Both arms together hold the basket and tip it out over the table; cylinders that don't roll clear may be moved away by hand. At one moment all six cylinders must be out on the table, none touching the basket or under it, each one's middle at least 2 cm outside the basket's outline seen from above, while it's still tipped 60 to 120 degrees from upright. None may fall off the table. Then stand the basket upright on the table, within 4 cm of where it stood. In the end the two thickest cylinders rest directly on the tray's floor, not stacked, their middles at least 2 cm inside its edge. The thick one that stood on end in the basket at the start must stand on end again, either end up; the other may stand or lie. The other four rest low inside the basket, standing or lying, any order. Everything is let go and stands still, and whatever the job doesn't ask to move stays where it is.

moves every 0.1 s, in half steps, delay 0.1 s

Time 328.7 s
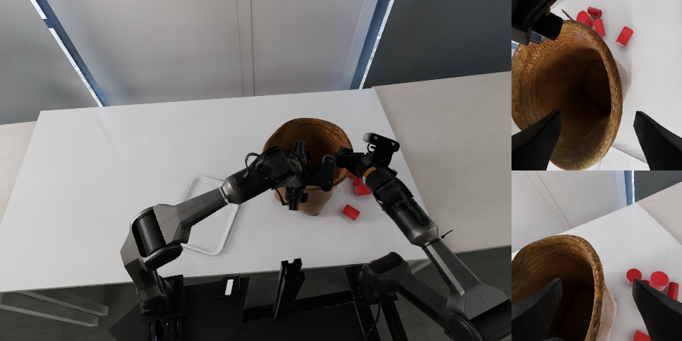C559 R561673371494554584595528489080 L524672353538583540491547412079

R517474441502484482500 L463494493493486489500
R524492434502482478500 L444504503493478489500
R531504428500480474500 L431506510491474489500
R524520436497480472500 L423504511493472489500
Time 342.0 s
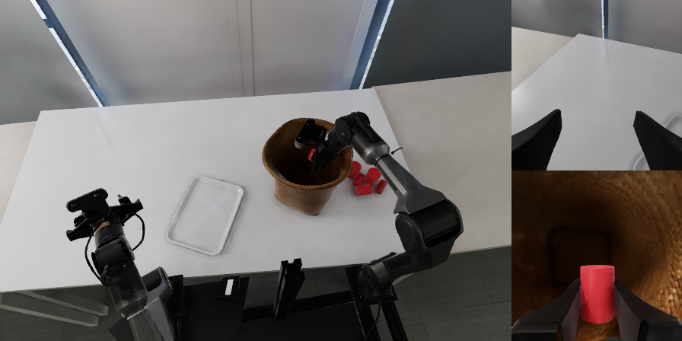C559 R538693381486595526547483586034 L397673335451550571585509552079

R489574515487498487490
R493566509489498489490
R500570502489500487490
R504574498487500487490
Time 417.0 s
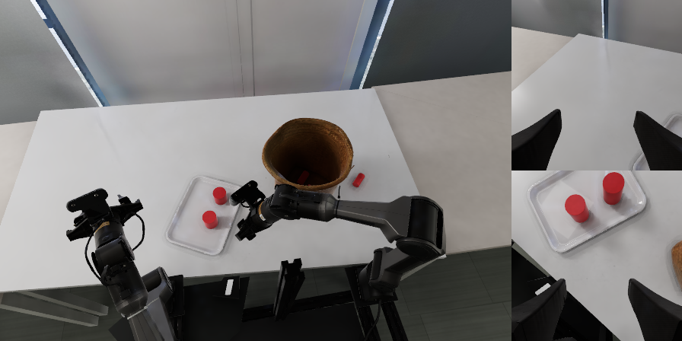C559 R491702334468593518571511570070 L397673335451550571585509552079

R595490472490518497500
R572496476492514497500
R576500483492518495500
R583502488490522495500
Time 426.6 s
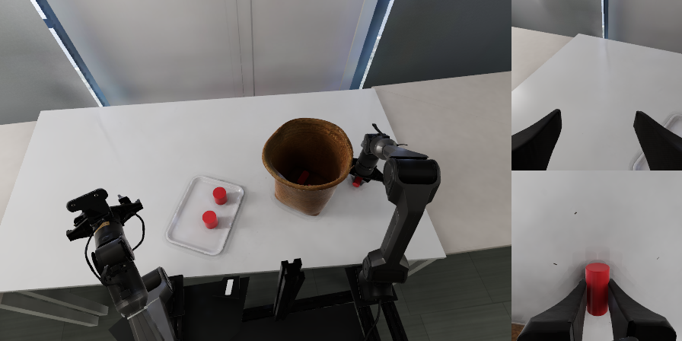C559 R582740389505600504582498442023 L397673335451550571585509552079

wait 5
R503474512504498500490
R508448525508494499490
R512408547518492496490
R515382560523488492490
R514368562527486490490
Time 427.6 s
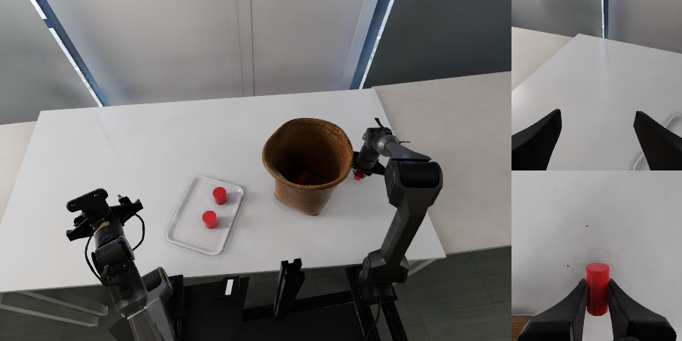C559 R582731394506599510583501444023 L397673335451550571585509552079

R513364559529484491490
R502362548529482491490
R494362542531480493490
R479362530529476491490
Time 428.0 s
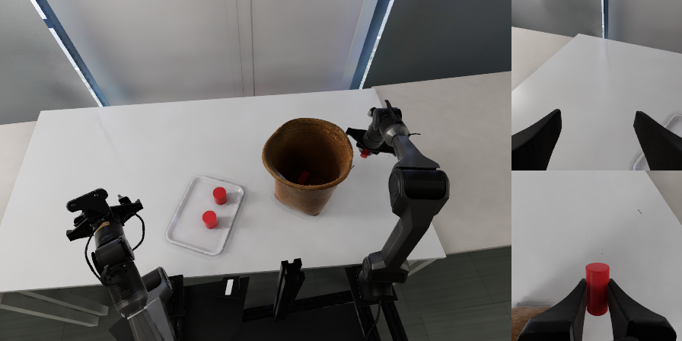C559 R584710403509596526587505451023 L397673335451550571585509552079

R468362521529472491490
R447366507527466490490
R436368496525462488490
R423384483521458488490
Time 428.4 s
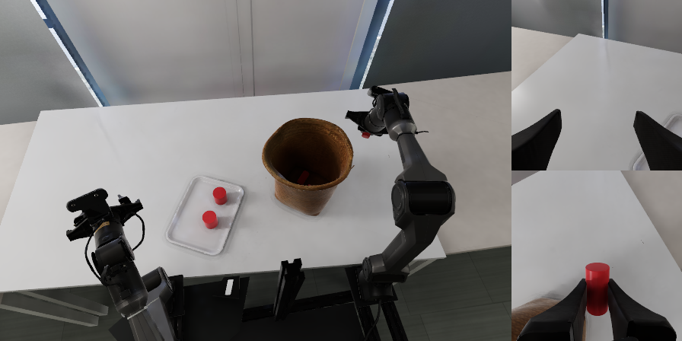C559 R577686407508589544595507469023 L397673335451550571585509552079

R416398474517456486490
R417426468511456485490
R419446464508456483490
R440466472505466486490
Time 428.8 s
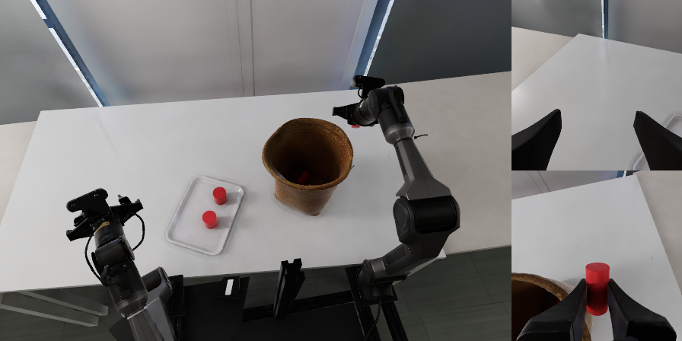C559 R564674403503586551599503490023 L397673335451550571585509552079

R442486473501466484490
R436498472498464482490
R454502478497474484490
R452522478494472481490
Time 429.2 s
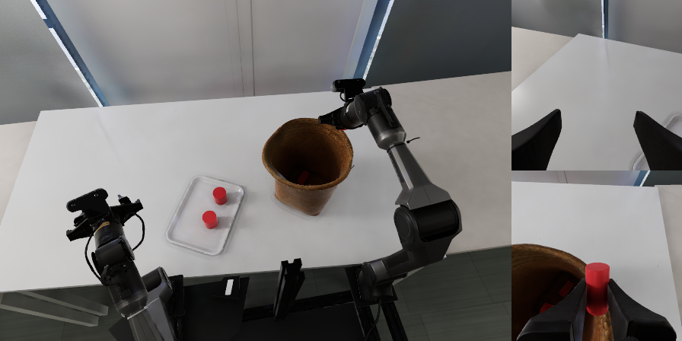C559 R552672398499586551599494513023 L397673335451550571585509552079

R452536476492470477490
R465534483492476481490
R465548485490476477490
R465562487486474475490
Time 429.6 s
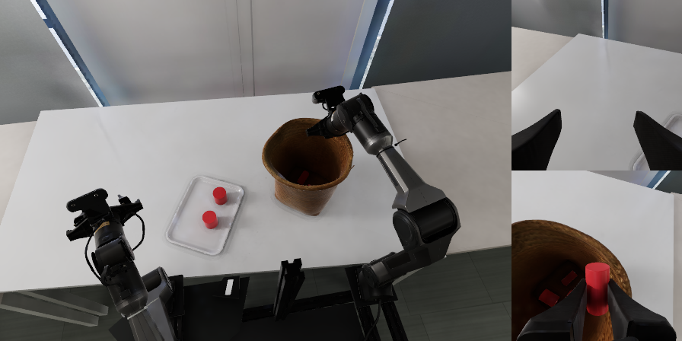C559 R545676395500587548595485526023 L397673335451550571585509552079

R473558489488478477490
R475566490486478475490
R477574492487476471490
R484564495490480475490
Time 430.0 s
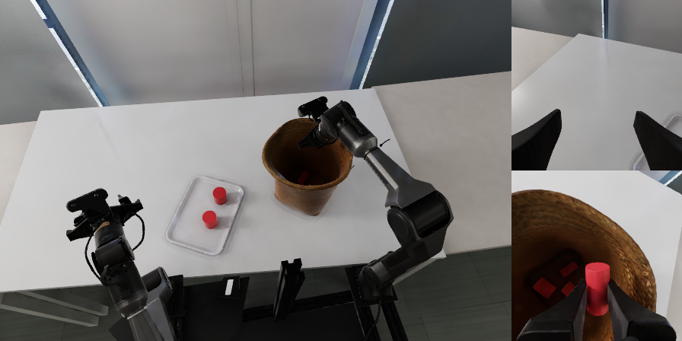C559 R541685392507590542589475539023 L397673335451550571585509552079

R486572497488478473490
R488578499488478473490
R492568501490480477490
R496574502490478475490
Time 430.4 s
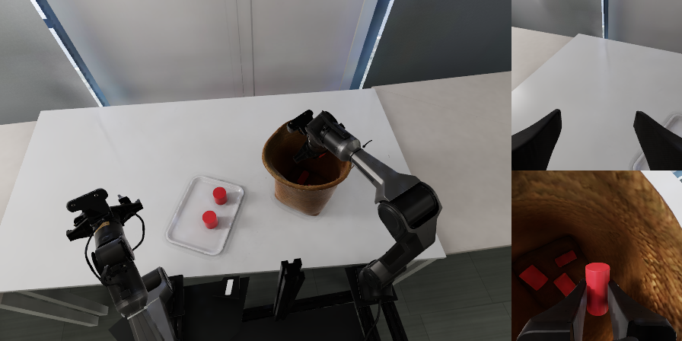C559 R539695391515591538581467549023 L397673335451550571585509552079

R500578502490476473490
R502570504492480475490
R506576505490480473490
R510580503488478473490
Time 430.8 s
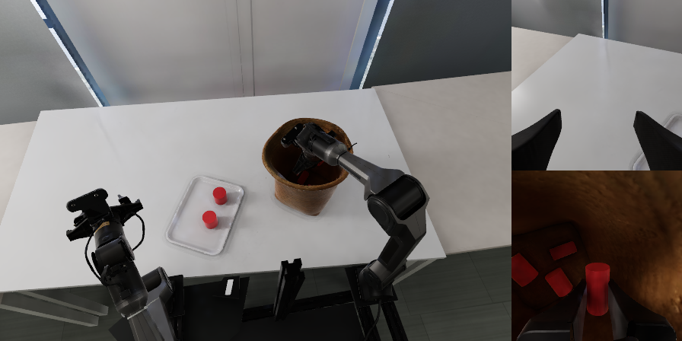C559 R540707390524591534570460559023 L397673335451550571585509552079

R510570503490480477490
R514574501488478475490
R514570503488478477490
R514570503488478477490
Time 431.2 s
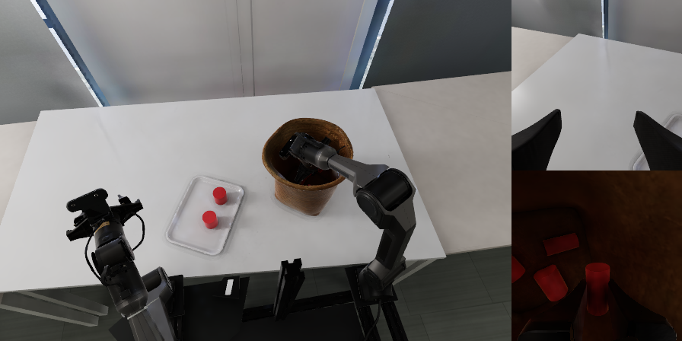C559 R542718390532589531557455569023 L397673335451550571585509552079

R510550501491484483490
R508542501493486487490
R506538501495488489490
R506538501495488489490
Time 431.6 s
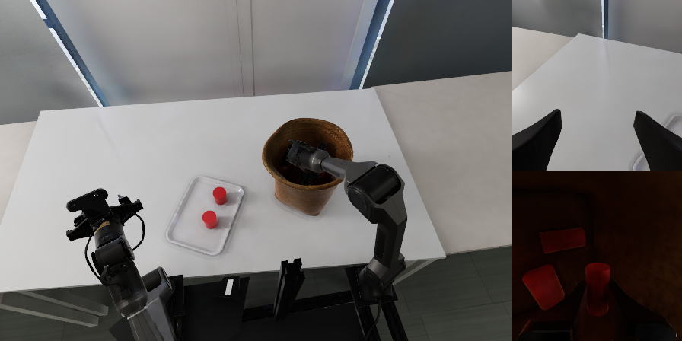C559 R544725390538587530547454575023 L397673335451550571585509552079

R504536498495490489490
R504530498495490491490
R504528498495492491490
R504526498495492491490
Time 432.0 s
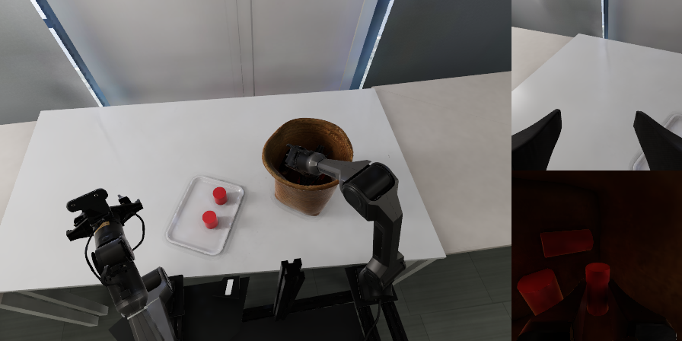C559 R545729390540586531541453578023 L397673335451550571585509552079

R504526498495492491490
R504524498495492493490
R502520498496494496490
R500514498
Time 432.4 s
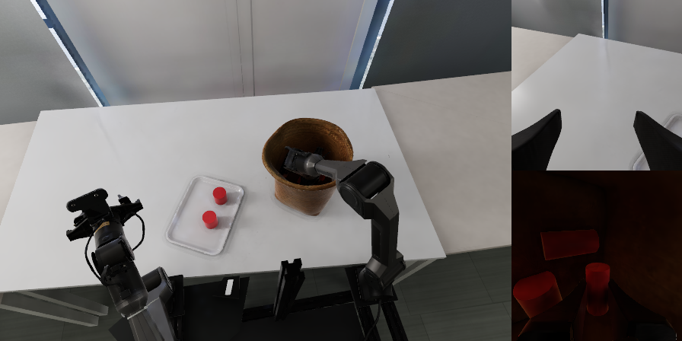C559 R545732390542585530537453580023 L397673335451550571585509552079

R500510498
R500510498
R500510498
R500510498
R500508498
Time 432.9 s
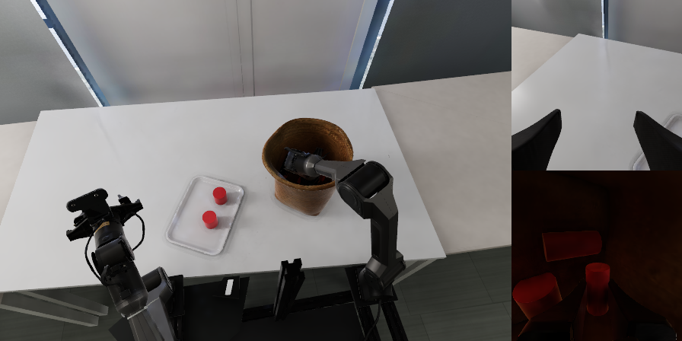C559 R545733390542585530536453581023 L397673335451550571585509552079

R502504500
hold
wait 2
R500500500500500500514
R500498500500500500514
